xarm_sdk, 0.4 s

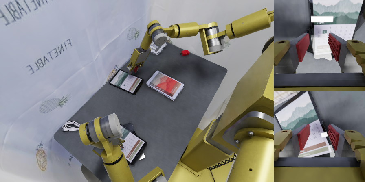R 607 -99 48, 26 17 -95, -27 -93 -24, 38. L 372 338 67, -7 -17 -98, 0 -99 17, 38. Camera 187 444 876, 32 -44 -84, -82 -58 0
right.set_servo_cartesian([607.1, -98.8, 47.8, -165.7, -11.0, -19.1])
right.set_gripper_position(385)
left.set_servo_cartesian([372.5, 337.6, 66.6, 170.1, 3.9, -0.5])
left.set_gripper_position(389)

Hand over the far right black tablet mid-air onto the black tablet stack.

right.set_servo_cartesian([612.7, -106.3, 48.7, -166.9, -8.2, -3.5])
right.set_gripper_position(412)
left.set_gripper_position(406)
